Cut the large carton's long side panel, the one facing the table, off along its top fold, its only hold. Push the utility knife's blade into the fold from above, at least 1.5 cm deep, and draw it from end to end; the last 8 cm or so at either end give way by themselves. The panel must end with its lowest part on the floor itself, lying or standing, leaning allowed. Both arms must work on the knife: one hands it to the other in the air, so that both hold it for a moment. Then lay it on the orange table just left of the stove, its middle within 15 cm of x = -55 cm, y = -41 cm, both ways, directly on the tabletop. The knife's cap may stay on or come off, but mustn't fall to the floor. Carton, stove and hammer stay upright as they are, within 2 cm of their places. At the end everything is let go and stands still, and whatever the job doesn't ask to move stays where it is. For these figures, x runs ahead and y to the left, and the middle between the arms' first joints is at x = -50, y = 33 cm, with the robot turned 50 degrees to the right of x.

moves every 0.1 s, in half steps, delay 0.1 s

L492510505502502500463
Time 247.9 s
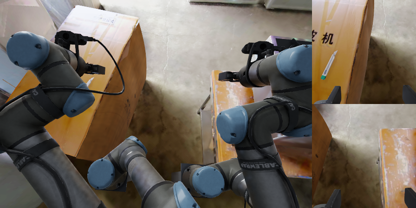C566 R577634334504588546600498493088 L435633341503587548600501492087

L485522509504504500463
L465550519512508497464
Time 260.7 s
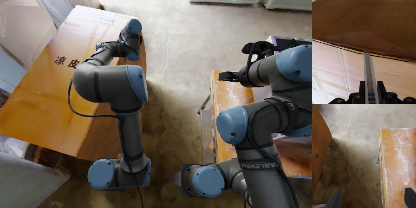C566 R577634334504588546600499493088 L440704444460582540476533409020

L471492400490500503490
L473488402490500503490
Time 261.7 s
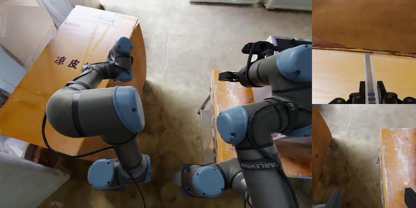C566 R577634334504588546600499493088 L428703398456586525474515404020

L473494402490500503490
L473496402490500503490
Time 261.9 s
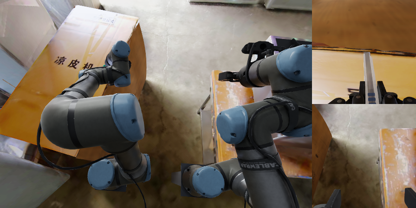C566 R577634334504588546600499493088 L426703389455587523474512404020

L473498400490500503490
L473496400490500503490
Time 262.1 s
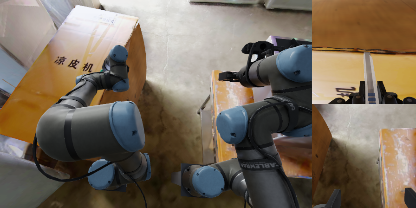C566 R577634334504588546600499493088 L423703380455587519474508404020

L473494402490500503490
L473494402490500503490
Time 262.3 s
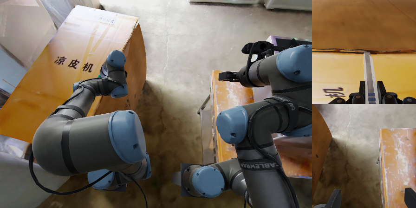C566 R577634334504588546600499493088 L421703371454587517474505404020

L473496402490500503490
L473496400490500505490
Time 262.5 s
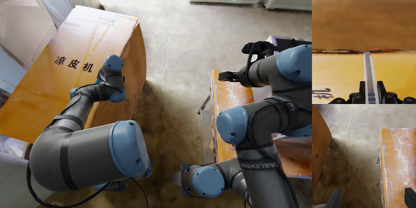C566 R577634334504588546600499493088 L418702362453587514474501403020

L472500398488500503490
L473500400490500503490
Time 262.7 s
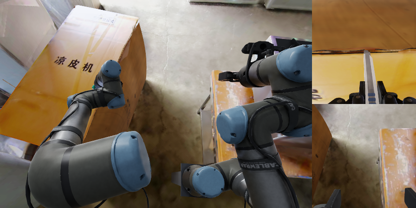C566 R577634334504588546600499493088 L416703353452587511474497403020

L473498402490500503490
L473498402490500503490
